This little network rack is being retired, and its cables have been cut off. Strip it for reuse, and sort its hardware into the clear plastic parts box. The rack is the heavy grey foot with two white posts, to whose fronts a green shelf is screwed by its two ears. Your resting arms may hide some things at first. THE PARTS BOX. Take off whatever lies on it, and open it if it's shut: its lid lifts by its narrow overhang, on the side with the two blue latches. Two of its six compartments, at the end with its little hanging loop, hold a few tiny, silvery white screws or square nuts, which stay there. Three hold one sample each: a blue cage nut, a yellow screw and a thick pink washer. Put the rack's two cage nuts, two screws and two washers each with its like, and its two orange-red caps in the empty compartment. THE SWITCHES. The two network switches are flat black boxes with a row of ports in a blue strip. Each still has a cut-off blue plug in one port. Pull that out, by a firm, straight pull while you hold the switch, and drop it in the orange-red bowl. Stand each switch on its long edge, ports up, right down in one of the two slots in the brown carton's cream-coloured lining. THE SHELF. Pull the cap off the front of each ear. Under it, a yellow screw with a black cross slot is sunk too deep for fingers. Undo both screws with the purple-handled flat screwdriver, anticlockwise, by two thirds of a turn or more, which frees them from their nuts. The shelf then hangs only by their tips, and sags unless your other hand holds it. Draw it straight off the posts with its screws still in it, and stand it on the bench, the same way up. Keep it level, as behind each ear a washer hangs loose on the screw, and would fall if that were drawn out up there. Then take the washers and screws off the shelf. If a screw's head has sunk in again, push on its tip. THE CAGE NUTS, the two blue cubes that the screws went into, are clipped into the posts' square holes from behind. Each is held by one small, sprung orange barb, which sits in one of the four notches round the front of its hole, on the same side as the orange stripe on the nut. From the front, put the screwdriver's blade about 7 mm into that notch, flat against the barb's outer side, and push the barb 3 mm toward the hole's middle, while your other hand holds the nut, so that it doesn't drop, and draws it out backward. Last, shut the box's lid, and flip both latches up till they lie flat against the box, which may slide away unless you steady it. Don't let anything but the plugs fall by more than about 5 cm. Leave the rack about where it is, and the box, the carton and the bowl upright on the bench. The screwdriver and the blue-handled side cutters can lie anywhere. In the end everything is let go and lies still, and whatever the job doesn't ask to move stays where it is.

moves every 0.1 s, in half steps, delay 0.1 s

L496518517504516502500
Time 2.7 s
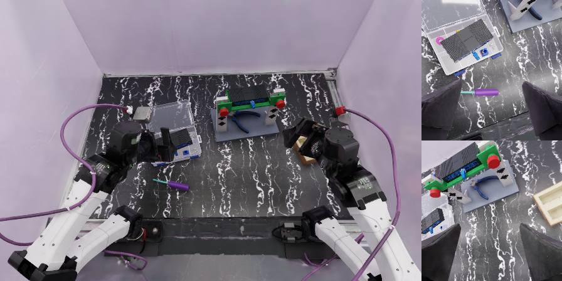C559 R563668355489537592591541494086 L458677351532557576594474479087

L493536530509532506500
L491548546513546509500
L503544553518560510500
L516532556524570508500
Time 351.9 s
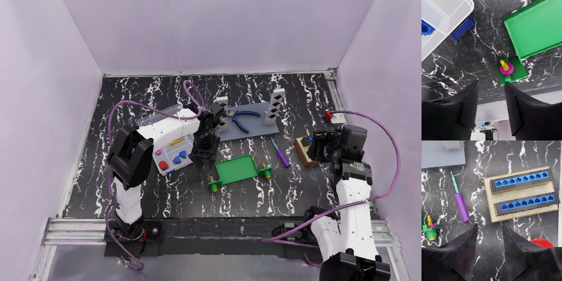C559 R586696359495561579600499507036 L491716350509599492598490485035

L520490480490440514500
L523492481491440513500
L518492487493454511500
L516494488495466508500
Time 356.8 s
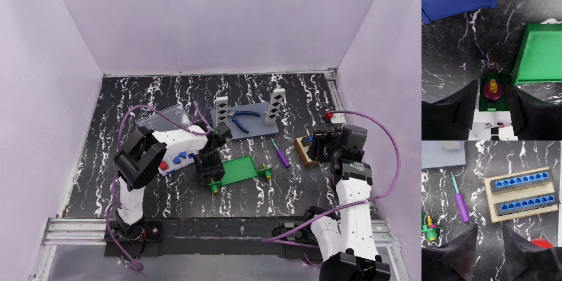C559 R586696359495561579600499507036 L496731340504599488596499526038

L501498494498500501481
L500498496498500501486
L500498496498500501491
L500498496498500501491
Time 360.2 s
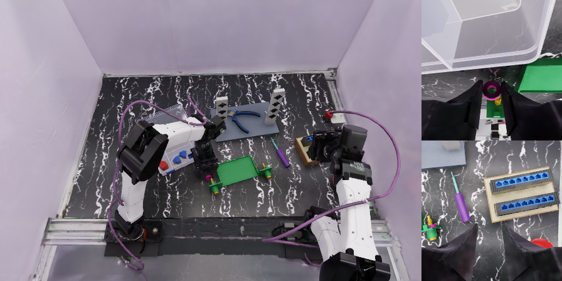C559 R586696359495561579600499507036 L491732346502599483596502527025

L492486517511502495490
L494484520511502495490
L494484520511502495490
L494484520511502495490
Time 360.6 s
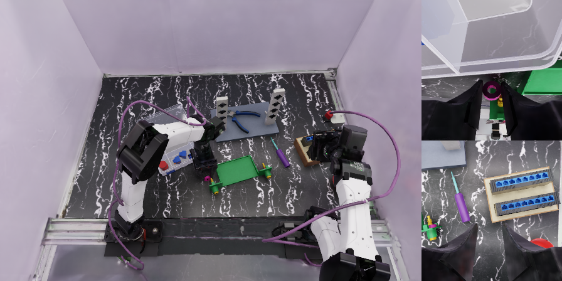C559 R586696359495561579600499507036 L491733346502598482596503526025

L496486519511500495490
L496490517510500496490
L498498511506500498490
L499504506
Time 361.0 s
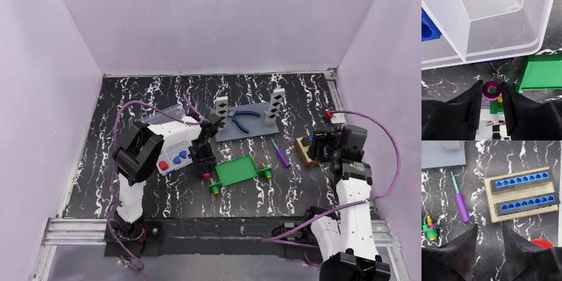C559 R586696359495561579600499507036 L490730348505599486596499526025

L498506501
L499504498
L499504498
L501504497
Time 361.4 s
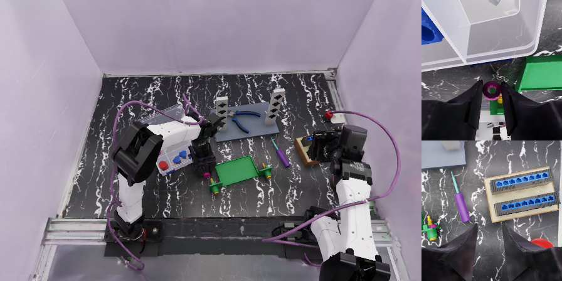C559 R586696359495561579600499507036 L490730348505599488597499526025

L501504497
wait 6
L499504491
L500506486
L502506480
L504502481
L510496479499500498490
L516492476498500497490
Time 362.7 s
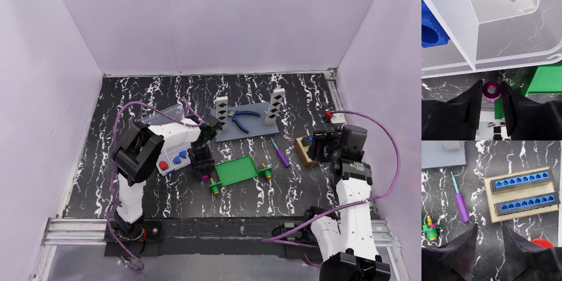C559 R586696359495561579600499507036 L489733346503599486597501526025

L517488478497498495490
L517486475497498495490
L516486480496498493490
L519484481497498492490
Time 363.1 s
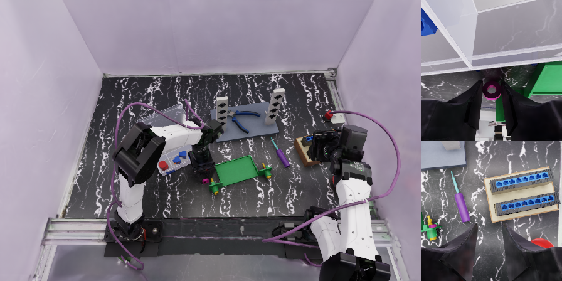C559 R586696359495561579600499507036 L489733343502599484597502525025

L518482479497498492490
L518482479497498492490
L519480478497498492490
L519480478496498493490
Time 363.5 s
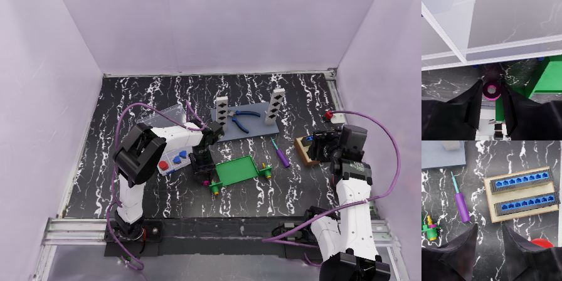C559 R586696359495561579600499507036 L490734341502598482597502525025

L518480479496498493490
L517480482497498492490
L515480483497498492490
L514480484497498492490
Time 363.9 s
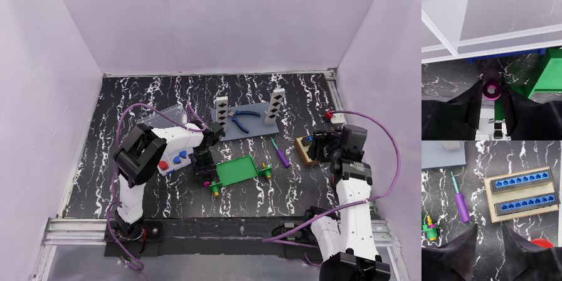C559 R586696359495561579600499507036 L490734340503598482597502525025

L515480486497498492490
L514482489498498494490
L514482491498498494490
L510486494
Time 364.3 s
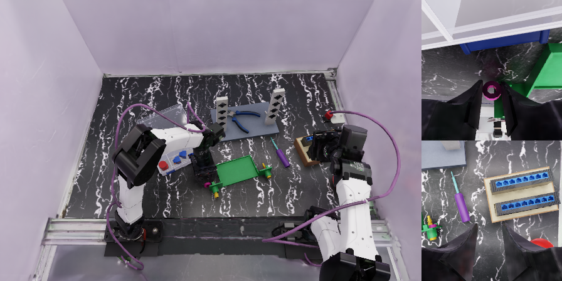C559 R586696359495561579600499507036 L491733339504598481597501526025

L506492494
L502496496
hold
hold
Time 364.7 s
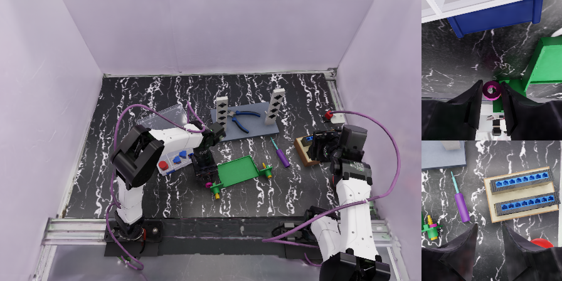C559 R586696359495561579600499507036 L492731339506598481596499526025

hold
hold
L494488509506500501490
L486476516511500502490
L478442521523500507490
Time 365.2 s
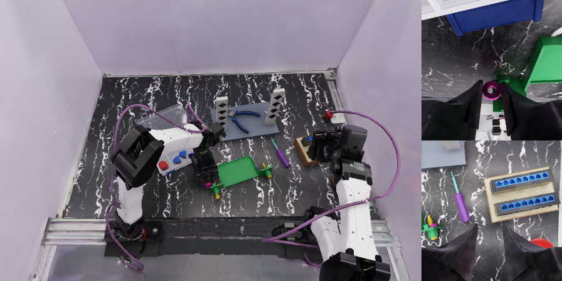C559 R586696359495561579600499507036 L492731338506598481596499527025

L471412525534500512490
L454410536538508511490
L443416548540516510490
L429454559534528509490
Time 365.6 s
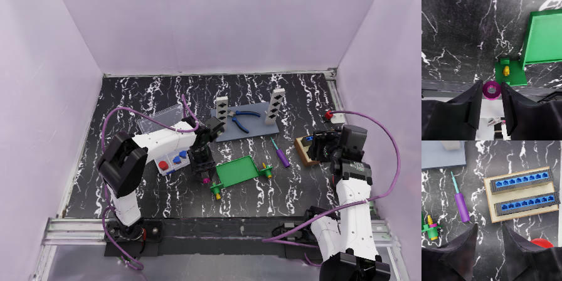C559 R586696359495561579600499507036 L490718339507599493597495525025

L417484567530542510490
L413504576527550509490
L409514574526556507490
L415516571528560506490
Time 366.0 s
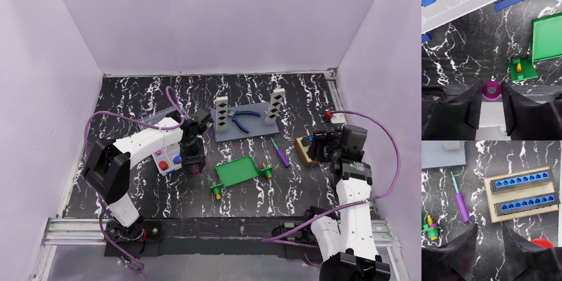C559 R586696359495561579600499507036 L480713345507600502599493510025

L419512575530562502490
L423510580532564501490
L424510581532564501490
L424510581529564501490
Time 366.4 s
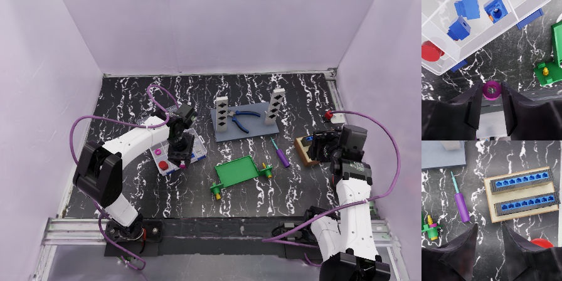C559 R586696359495561579600499507036 L469714352510599509598492485025

L426510578529566501490
L428510576528566499490
L431508574528564499490
L450506560523550499490
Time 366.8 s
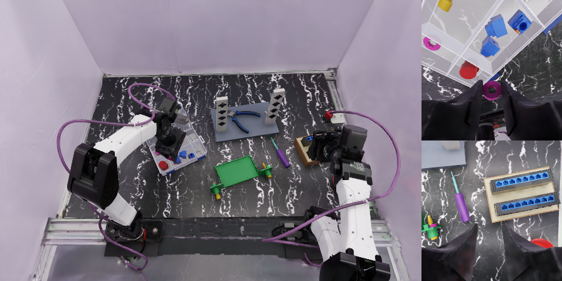C559 R586696359495561579600499507036 L458715360514598515591493460025

L458506557523546499490
L463506550521542499490
L460506549521540499490
L462506548519532500490
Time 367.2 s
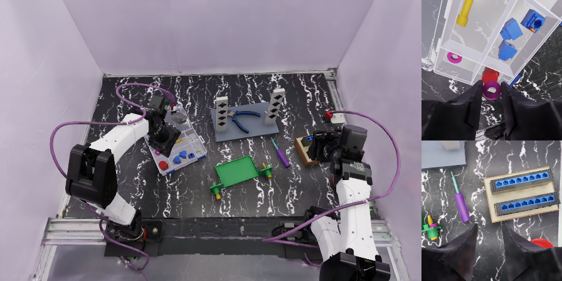C559 R586696359495561579600499507036 L452716365520596518581494442025

L469506541517528501490
L476506537514524500490
L476506534513522501490
L475506535512520500490
